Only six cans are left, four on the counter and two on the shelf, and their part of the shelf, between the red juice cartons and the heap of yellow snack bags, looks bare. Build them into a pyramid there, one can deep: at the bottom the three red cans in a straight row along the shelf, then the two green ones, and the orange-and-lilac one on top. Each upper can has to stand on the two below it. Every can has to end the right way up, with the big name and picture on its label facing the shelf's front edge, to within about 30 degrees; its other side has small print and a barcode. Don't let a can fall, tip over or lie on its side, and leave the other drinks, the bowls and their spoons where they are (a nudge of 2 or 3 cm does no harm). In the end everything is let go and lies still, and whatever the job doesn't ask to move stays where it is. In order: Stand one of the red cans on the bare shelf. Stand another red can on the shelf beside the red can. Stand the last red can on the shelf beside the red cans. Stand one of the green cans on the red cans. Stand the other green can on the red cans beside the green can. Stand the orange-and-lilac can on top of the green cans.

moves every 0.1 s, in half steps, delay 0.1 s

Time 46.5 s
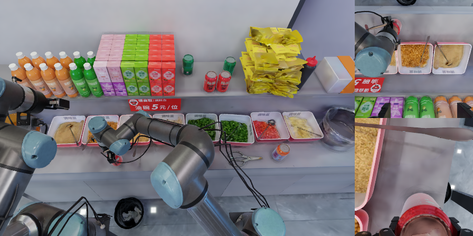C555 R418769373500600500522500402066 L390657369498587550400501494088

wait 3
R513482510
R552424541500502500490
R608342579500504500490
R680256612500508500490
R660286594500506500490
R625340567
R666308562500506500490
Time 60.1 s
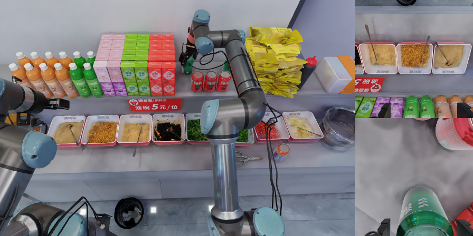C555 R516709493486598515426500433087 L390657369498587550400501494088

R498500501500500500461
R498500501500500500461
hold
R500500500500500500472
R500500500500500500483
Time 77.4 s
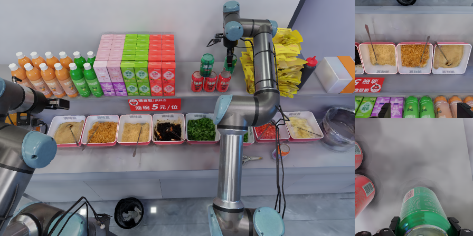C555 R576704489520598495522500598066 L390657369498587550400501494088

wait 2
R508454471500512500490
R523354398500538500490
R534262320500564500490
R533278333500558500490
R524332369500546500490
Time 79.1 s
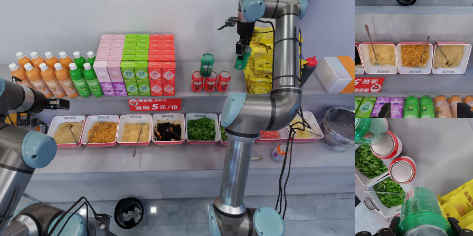C555 R581669462518598489552500585066 L390657369498587550400501494088

hold
hold
hold
hold
hold
R498504501
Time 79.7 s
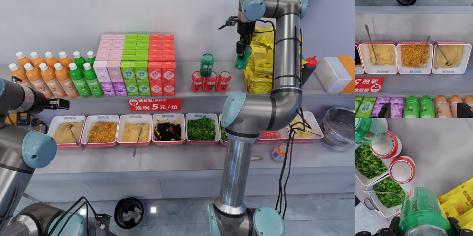C555 R581669462518598490553499585066 L390657369498587550400501494088

R498504501
R500504500
hold
hold
hold
hold
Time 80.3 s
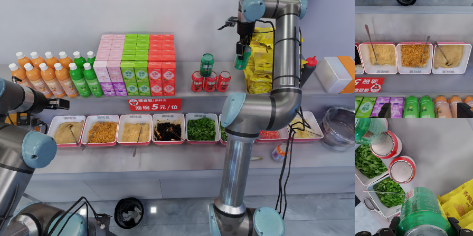C555 R581669462518598489552500585066 L390657369498587550400501494088

hold
R500496500
R500494500
R498496501
R497496499501506502490
R493500499503514501490
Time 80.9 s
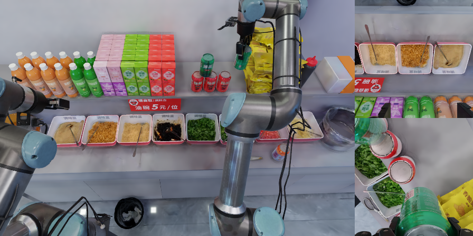C555 R581669462518598489552500585066 L390657369498587550400501494088

R488506498503524503490
R485510500503534503490
R482512499505544502490
R478512498506552504490
R473514498506560504490
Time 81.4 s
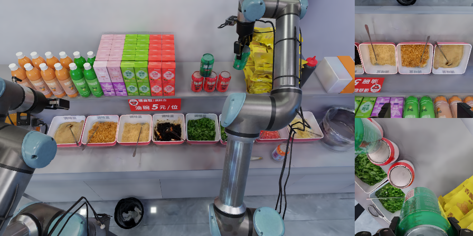C555 R579670462515598489563499577066 L390657369498587550400501494088

R469516498506568504490
R466514497507574506490
R464516497507580506490
R462516496506586504490
R460516497504590505490
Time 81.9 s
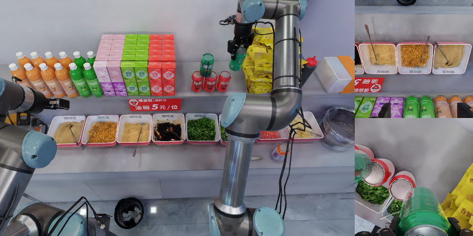C555 R575671461509599488586498550066 L390657369498587550400501494088

R459516495502592506490
R457516496502594506490
R457516496500594504490
R457516496498594505490
R459514495495592504490
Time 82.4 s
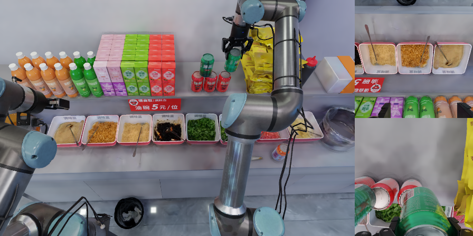C555 R569674461500599488600500504066 L390657369498587550400501494088

R459514495495590504490
R461512494493588505490
R462512496493584505490
R464510496493580503490
R468508496491574504490
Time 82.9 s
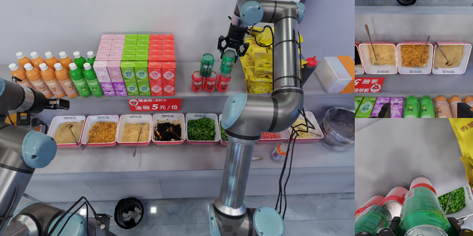C555 R563675460492599487591502459066 L390657369498587550400501494088

R471508497491566504490
R474506495493558503490
R477506497493548503490
R482506499494538502490
R487504499494528502490
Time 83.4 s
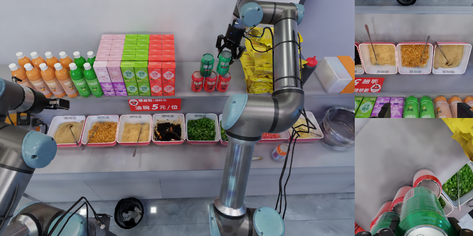C555 R558676459486598487572501431066 L390657369498587550400501494088

R491504499496518502490
R496504500498510501490
R497504499
hold
hold
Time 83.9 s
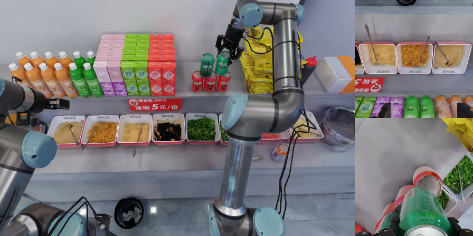C555 R557676459484598487566500424066 L390657369498587550400501494088

hold
hold
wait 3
R496504500
R491508499
R489512500
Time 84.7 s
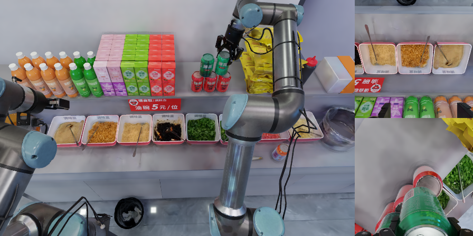C555 R557677459484598486565500424066 L390657369498587550400501494088

R487516499
R489516500
R494516500
R496514500
R498512501
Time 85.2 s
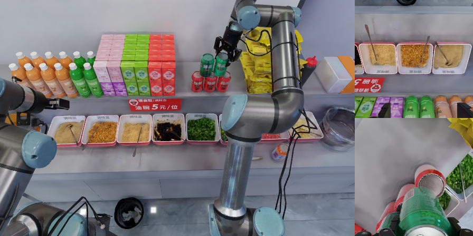C555 R555679459484598486565500424066 L390657369498587550400501494088

R498508501
R500504500
hold
hold
R500500500500500500522
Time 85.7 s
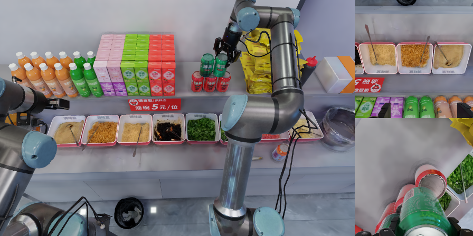C555 R555680459484598486565500424066 L390657369498587550400501494088

R500500500500500500522
R500500500500500500522
R500500500500500500522
R500490500500500500519
R500480500
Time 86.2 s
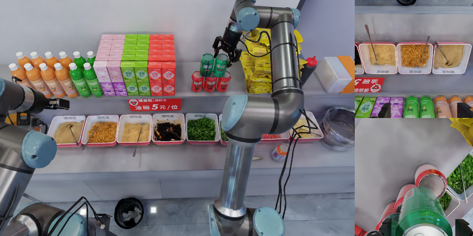C555 R555680459484598487565500424086 L390657369498587550400501494088

R500468500
R500464500
R500464500
R500462500
R500460500
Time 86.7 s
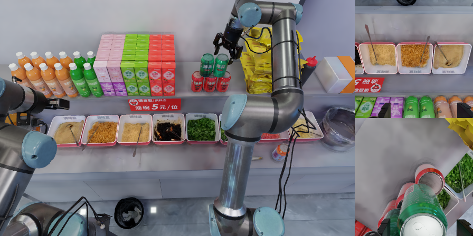C555 R555675459484598487565501424087 L390657369498587550400501494088

R501460502
R501470502
R501482502
R501492502
hold
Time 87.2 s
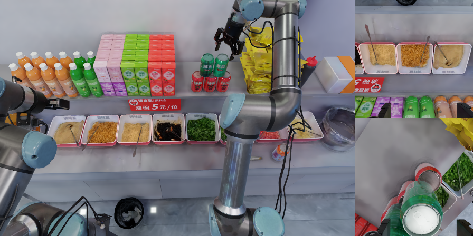C555 R555669459484598487565501424087 L390657369498587550400501494088

hold
R500504500
R500504500
R500504500
hold
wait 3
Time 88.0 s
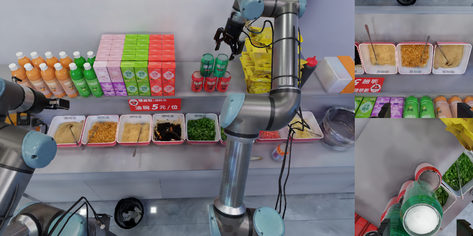C555 R555669459484598487565500424087 L390657369498587550400501494088

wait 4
R507494495
R523482477500498500500
R549464452500494500500
R581444417500490500500
R607430380498486501500
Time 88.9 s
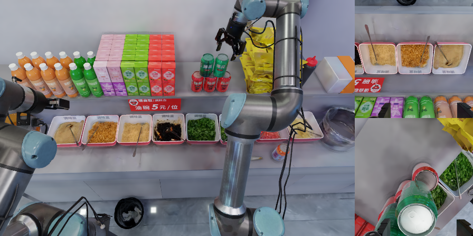C555 R557668457484598486566500425087 L390657369498587550400501494088

R624422343498484501500
R631420308498480501500
R629428278496478502500
R597448322498484501500
R588458308496482502500
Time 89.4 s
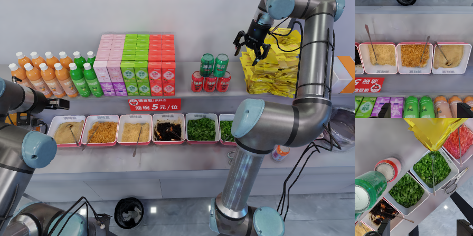C555 R575657433485598484572500431087 L390657369498587550400501494088

R575472298496482502500
R566482282497482503500
R556494278497480503500
R542506292497482503500
R529512324497484503500
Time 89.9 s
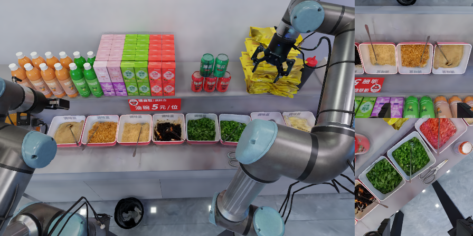C555 R587652403485597481579499438087 L390657369498587550400501494088

R517514368497488503500
R510510414499492503500
R505506448
R502502473
R501500487
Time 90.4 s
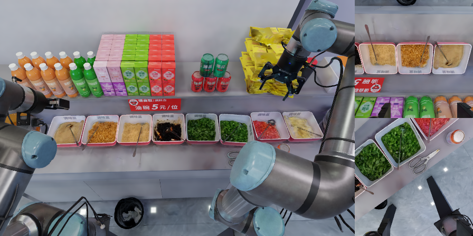C555 R590654384485597479582500443087 L390657369498587550400501494088

R501500493
R500500496
hold
hold
hold
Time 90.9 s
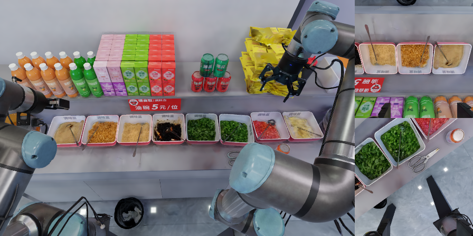C555 R590654383485597479582500443087 L390657369498587550400501494088

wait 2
R504504505
R514518514499494498500
R532538526501486497500
R554566541500476496500
R577596555502466495500
R598624564501456493500
R616650571501446491500
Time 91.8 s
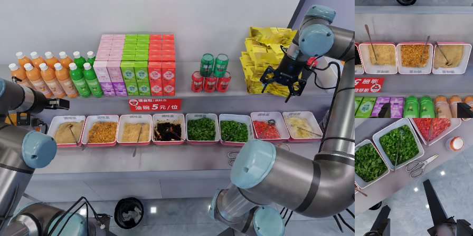C555 R596661387489597478587499451087 L390657369498587550400501494088

R629674572498438490500
R638696568495430489500
R645712559494424490500
R613666542494442492500
R612674532491438493500
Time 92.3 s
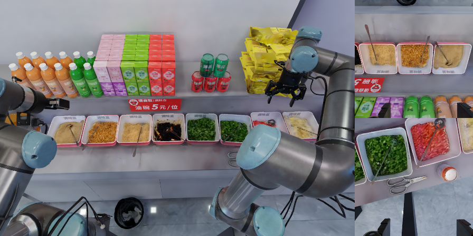C555 R615687398501597476598494481087 L390657369498587550400501494088

R614682520488436492500
R623702510484428492500
R626716496479422491500
R622718480477420492500
R614712466474422494500
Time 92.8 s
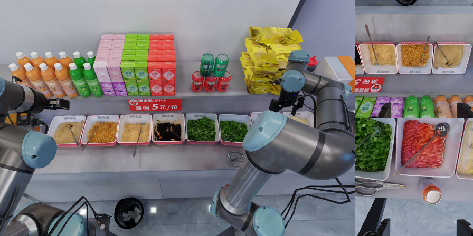C555 R633715401515595472598490517087 L390657369498587550400501494088

R601700452472424494500
R589684442470430495500
R575666435470434495500
R562646431471442497500
R550624432473448498500
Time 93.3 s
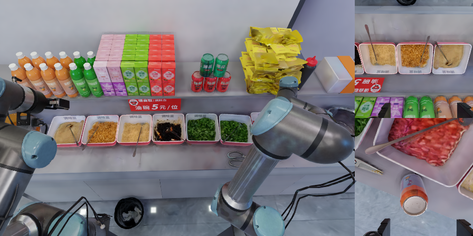C555 R648744394530590468583492555087 L390657369498587550400501494088

R540600438476456499500
R528578447480466499500
R519556462485476500500
R511536474489484500500
R507522484493492499500
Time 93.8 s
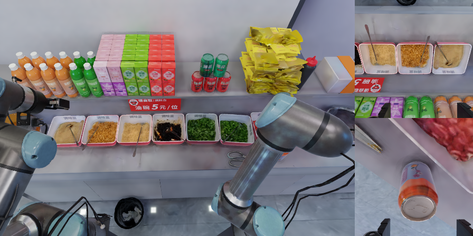C555 R654759385538586465570499572087 L390657369498587550400501494088

R503512492
R501506497
R499504498
hold
hold
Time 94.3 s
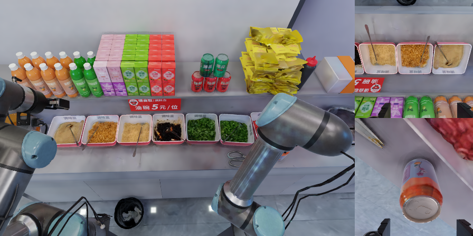C555 R654761384539585464568500574087 L390657369498587550400501494088

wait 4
R498510501503500503500
R496520502504500505500
R495530504508500508500
R495536504508500508500
R495540504508500510500
R495540504508500510500
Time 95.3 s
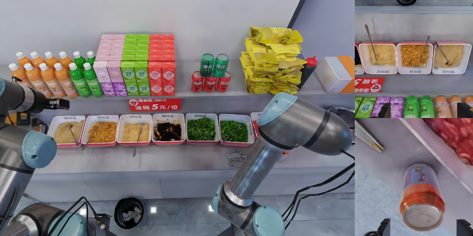C555 R654764384537586466568500574087 L390657369498587550400501494088

R497532503505500507500
R497530503505500507500
R497530503505500507500
R497526503505500507500
R497526503505500507500
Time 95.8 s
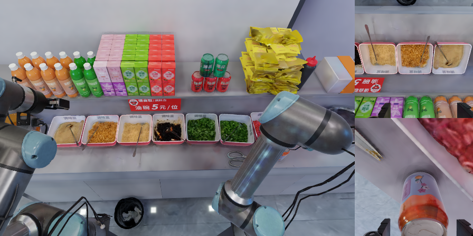C555 R653769385534589469568500574087 L390657369498587550400501494088

R498526501504500505500
R498522501504500505500
R500520500
R500518500
R500514500
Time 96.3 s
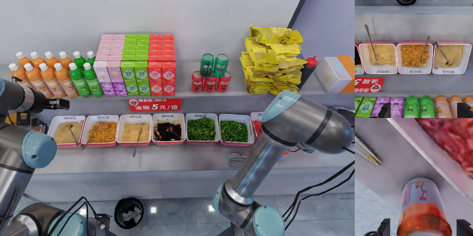C555 R652773385531590471568500574087 L390657369498587550400501494088

R500510500
R500506500
R500502500500500500461
R502502499500500500461
R502500499500500500461
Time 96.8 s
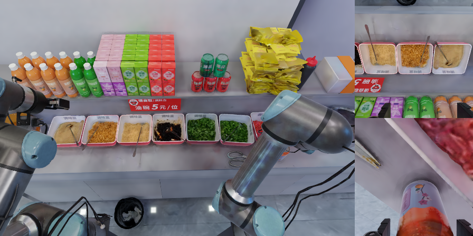C555 R652774385531591471568500574087 L390657369498587550400501494088

hold
R500498500500500500472
R500498500500500500482
R500490500500500500482
R500482500500500500482
R500470500
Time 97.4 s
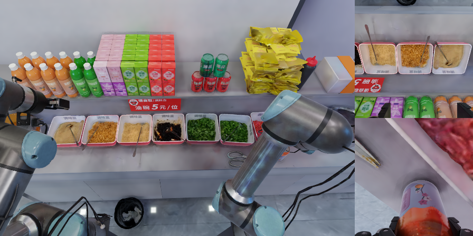C555 R652774385531591471568500574066 L390657369498587550400501494088

R501460502
R502466504
R502474504
R502484504
R502490504
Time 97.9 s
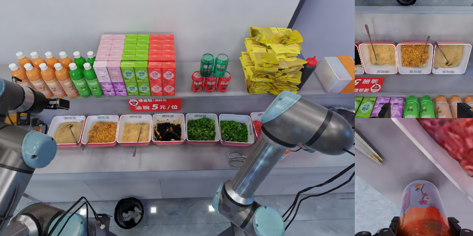C555 R652770385531591471568501574066 L390657369498587550400501494088

R502492504
R501494502
hold
hold
hold
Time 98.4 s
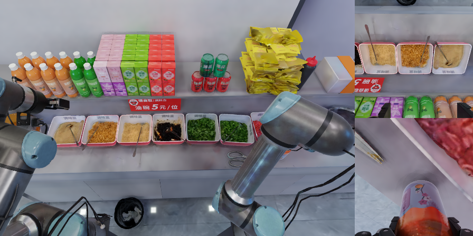C555 R652769385531591471568500574066 L390657369498587550400501494088

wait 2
R499494503
R496466512500494500490
R490424523500490500490
R481370538500484500490
R468316543500478500490
R452266541500472500490
